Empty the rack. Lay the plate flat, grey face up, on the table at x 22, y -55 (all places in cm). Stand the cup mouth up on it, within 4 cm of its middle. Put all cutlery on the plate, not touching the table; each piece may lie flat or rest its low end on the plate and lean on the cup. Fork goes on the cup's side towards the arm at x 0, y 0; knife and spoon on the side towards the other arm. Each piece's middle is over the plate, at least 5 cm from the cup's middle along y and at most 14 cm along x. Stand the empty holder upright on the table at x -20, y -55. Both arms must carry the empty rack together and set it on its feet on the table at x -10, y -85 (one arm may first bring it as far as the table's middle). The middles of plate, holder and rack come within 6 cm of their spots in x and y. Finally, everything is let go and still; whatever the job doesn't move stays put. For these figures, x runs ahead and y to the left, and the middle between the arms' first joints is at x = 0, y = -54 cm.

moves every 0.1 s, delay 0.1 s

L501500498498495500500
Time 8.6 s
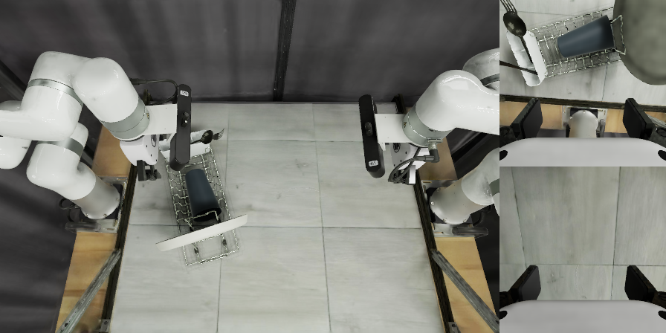C566 R586678331505600504498504400089e690608323 L446672331503600502495498600089e338616334

L502500497497490499500
L505501496495482499493
L506501493493476499493
L507502492490470500488
L508502490488465500492
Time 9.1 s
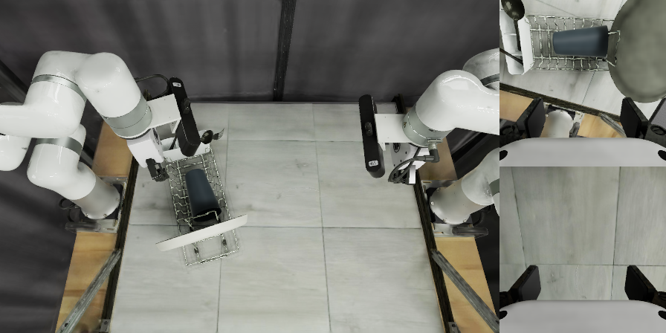C566 R586678331505600504498504400089e690608323 L449672327506599491456511589081e339615329

L508503490488464502488
L508503489487464504492
L509502490486464506488
L508502490486464507491
L508503490486464509487
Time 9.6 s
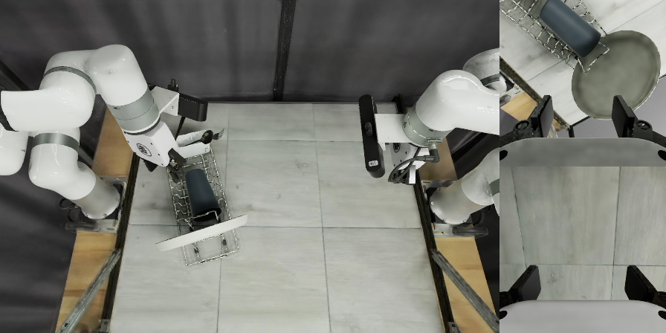C566 R586678331505600504498504400089e690608323 L453673321511596473411522539066e340615322

L508503490486465510491
L509503490485466511488
L509503490484467512492
L508503490484468514488
L508503490484468515491
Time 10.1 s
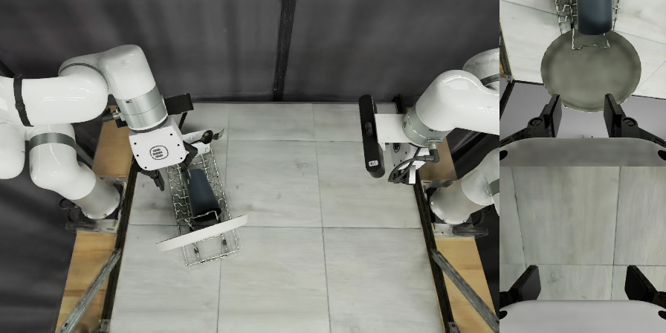C566 R586678331505600504498504400089e690608323 L458674315517587454405502468048e344613316

L508503490484469517490
L508503490483470518494
L509503489482471519500
L508503489482472520500
L508503490482473522500
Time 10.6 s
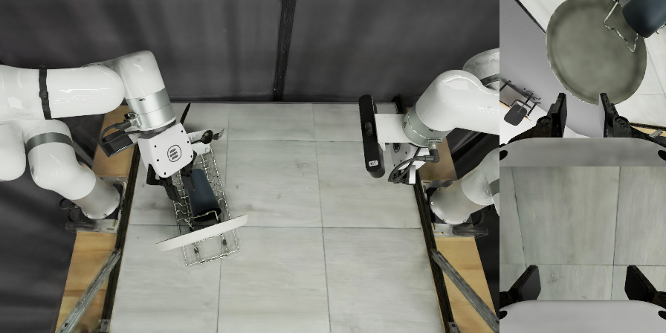C566 R586678331505600504498504400089e690608323 L463674309522575438447456428037e350610313

L508503490482474523500
L508504490482476523500
L507504489482478523500
L509511481486484518500
L511519474491489512500
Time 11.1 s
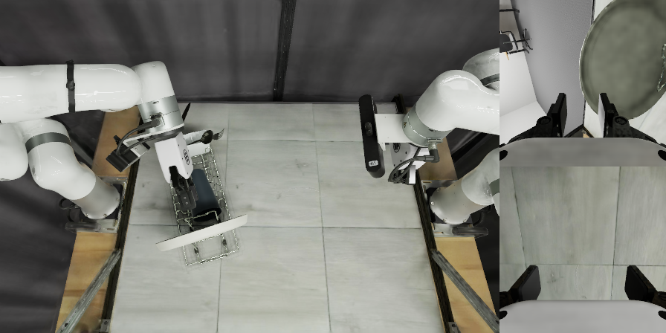C566 R586678331505600504498504400089e690608323 L468675303525561425507421439037e356607312

L505519477496495507500
L501514484
L501506492
L500502497
hold
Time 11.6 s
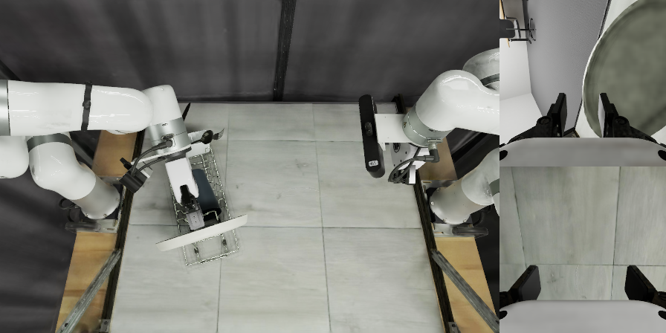C566 R586678331505600504498504400089e690608323 L471681295526559423518419444037e359606314

hold
L502503496
L503506493
L503509489
L503510487
L502509489
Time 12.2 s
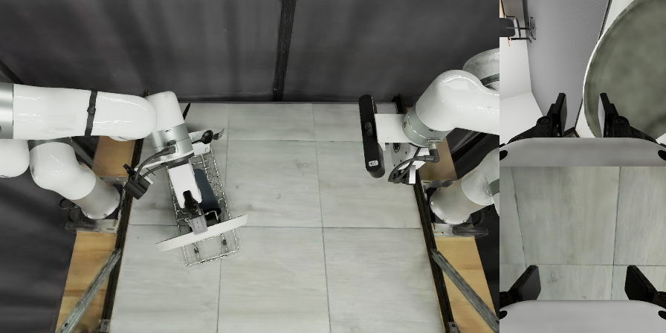C566 R586678331505600504498504400089e690608323 L473684291526558423518419445037e360605314

L502507492
L501504495500500500463
L499502498500500500463
L499501500500500500476
L500500500500500500495
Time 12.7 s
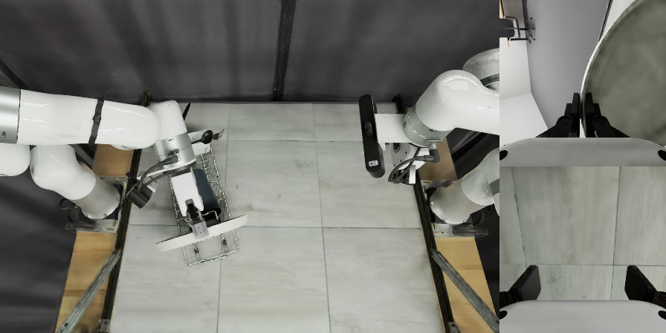C566 R586678331505600504498504400089e690608323 L473686288526558423519419445005e361605315

hold
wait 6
L500492499
L500485499
L502468498
L503456497
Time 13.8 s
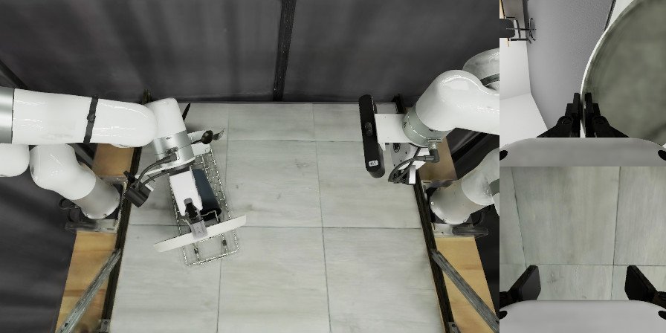C566 R586678331505600504498504400089e690608323 L472680288525559423520419445004e359606314

L505448497
L504446497
L504446497
L504448497
L512465504505501497497
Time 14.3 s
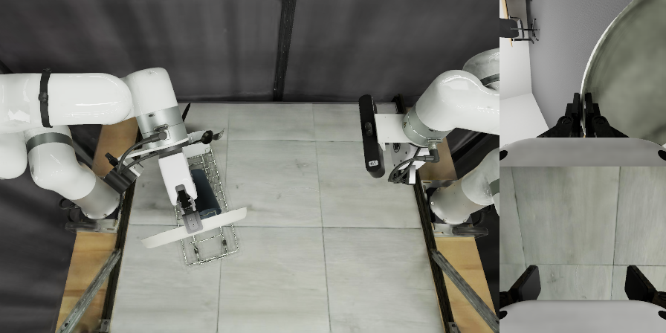C566 R586678331505600504498504400089e690608323 L474656286525559423520419445004e355608313

L520482511509502496497
L532503519514504497497
L541518525519505496497
L547526529521506497497
L548529531523508497497
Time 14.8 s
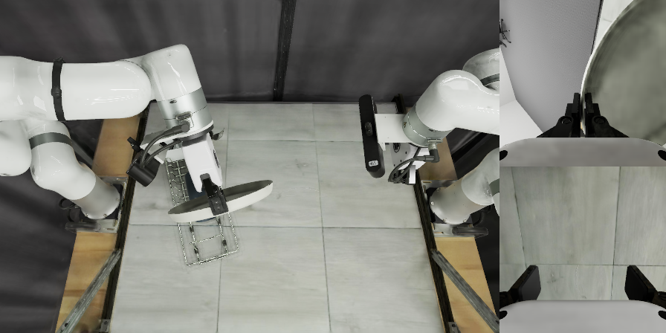C566 R586678331505600504498504400089e690608323 L489656296525576440511436424004e367603316

L544532534523509498497
L539535537524510499497
L530539541524510499497
L522542542524510500497
L512545545524510502497
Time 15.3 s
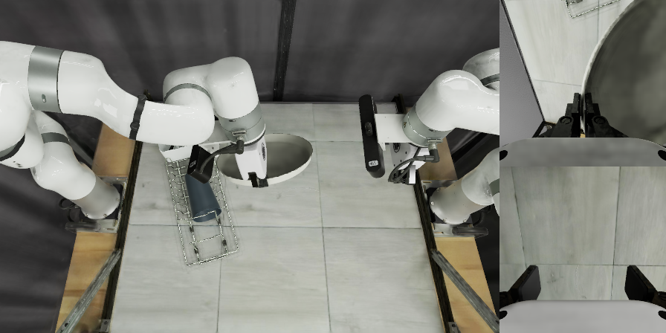C566 R586678331505600504498504400089e690608323 L509675319521595478493479402004e389600325

L506547545522510503497
L501549547522509504497
L499549547522509505497
L499553543520508505497
L499558539517507505497
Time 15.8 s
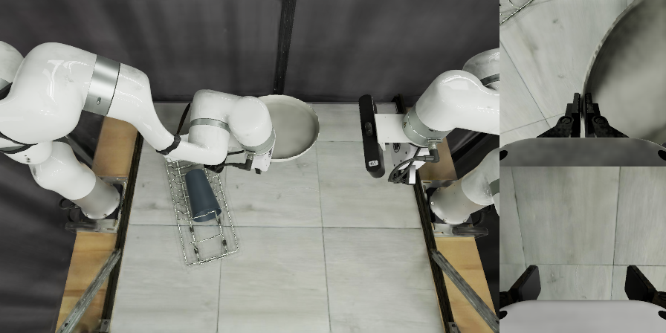C566 R586678331505600504498504400089e690608323 L512701347516596524473527408004e403603333

L497566524510505505497
L497571513505502504497
L496567506502501503497
L495560502
L497541501
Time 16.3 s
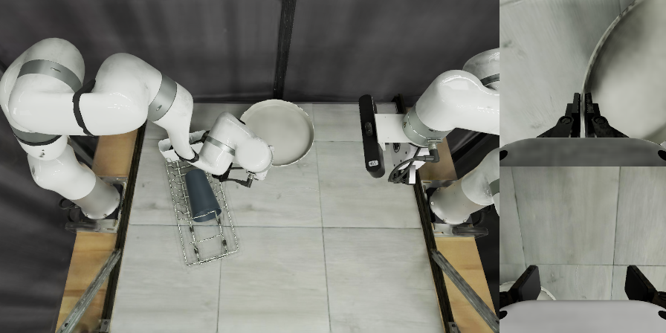C566 R586678331505600504498504400089e690608323 L512732354513593533467536413004e418609341

L497528501
L501517501
L500513501
L500506501
hold
